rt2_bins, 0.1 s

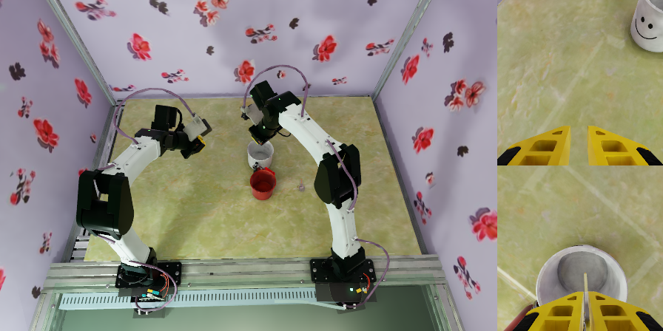R 420 -55 145, 24 22 -94, 66 -75 -1, 3. L 414 151 134, 45 -52 -73, -83 -54 -13, 11. Camera -162 -8 947, 51 -1 -86, -2 -100 0

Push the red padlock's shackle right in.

0 129 130 126 128 128 128 255 128 128 128 128 128 128 224
